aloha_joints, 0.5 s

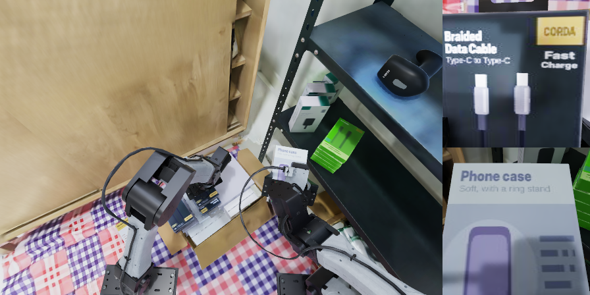R joints 38 59 26 -6 41 25, 287 -167 531, 86 -16 -48, -15 -99 6, 96. L joints -31 122 63 -27 -17 -65, 328 111 325, 20 22 -96, 58 -81 -6, 87. Camera -8 31 1226, 49 1 -87, 4 -100 2
[-0.537, 2.134, 1.102, -0.476, -0.292, -1.136, 0.89, 0.666, 1.031, 0.455, -0.111, 0.724, 0.428, 0.98]

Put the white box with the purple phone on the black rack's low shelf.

[-0.625, 2.400, 1.508, -0.653, -0.315, -1.241, 0.62, 0.534, 0.859, 0.457, -0.315, 0.845, 0.561, 0.75]
